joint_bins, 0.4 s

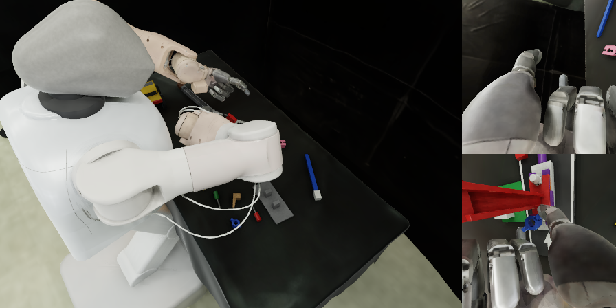R joints 96 -19 -35 109 -137 32 -25, 407 28 93, 66 -27 -70, -40 -92 -2, 39, tips -49 -73 200, -46 -122 200, -22 -78 97, -3 -80 91, 16 -85 80. L joints 90 -50 -14 103 18 -30 -7, 521 46 226, 32 -94 -11, 45 25 -86, 51, tips -49 67 198, -48 129 199, -25 78 97, -3 80 93, 15 86 83. Camera -18 -594 950, 36 49 -79, 80 -61 -1

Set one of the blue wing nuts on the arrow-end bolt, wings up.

127 129 127 127 128 127 127 62 128 128 128 128 128 128 128 128 128 128 128 128 128 128 128 128 128 128 128 128 128 128 139 128 128 128 128 128 128 128 128 128 128 128 128 128 128 128
